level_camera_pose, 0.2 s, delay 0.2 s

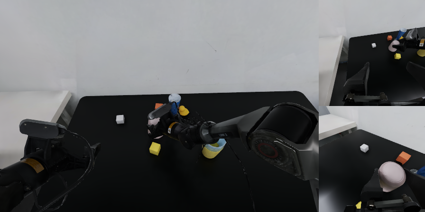R -36 557 395, -53 57 63, 77 0 64, 60. L -226 382 205, 14 65 75, 98 0 -19, 100. Camera 629, -3 75 66, 100 4 0
R491639349447557563577500564060 L444596301514565575598500481100

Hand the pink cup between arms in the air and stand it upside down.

R491639349447557563577500564083
